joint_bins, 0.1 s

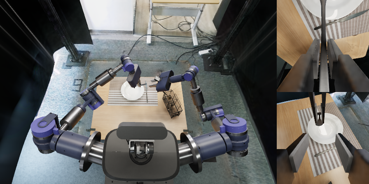R joints 132 -73 -99 -101 55 97 -24, 477 -88 274, 24 66 -71, 94 -34 1, 40. L joints 27 93 -46 -67 -56 99 -139, 501 2 211, -9 -32 -95, 95 -31 2, 11. Camera -130 15 1315, 46 0 -89, 1 -100 1

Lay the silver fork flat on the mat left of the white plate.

133 127 122 125 118 138 139 113 128 127 130 127 128 129 133 18
